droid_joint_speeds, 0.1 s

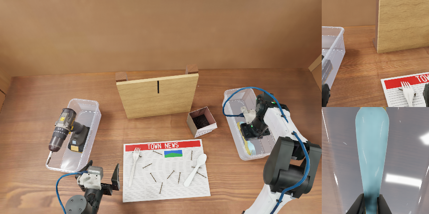R joints -15 117 84 -57 1 -23, 358 -358 45, -3 0 -100, 12 -99 0, 11. L joints 2 2 4 -17 13 2, 230 224 159, 96 -16 -25, -16 -99 2, 95. Camera 45 21 933, 47 -1 -88, -3 -100 -1

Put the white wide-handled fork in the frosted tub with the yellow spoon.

[0.01, 0.00, 0.00, 0.00, 0.01, 0.00, 1.00, 0.05, 0.03, 0.09, -0.05, -0.07, -0.02, 0.00]
